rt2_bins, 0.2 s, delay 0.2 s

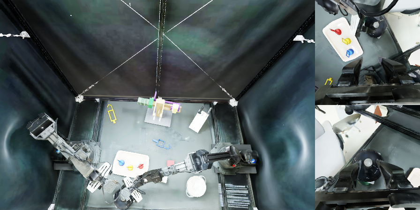R -242 189 35, -48 62 -62, 79 61 0, 47. L -148 274 146, -11 -18 -98, -85 53 0, 50. Camera -205 21 1227, 44 -2 -90, 1 -100 3

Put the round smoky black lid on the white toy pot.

0 128 128 128 128 128 127 93 128 128 128 128 128 128 51
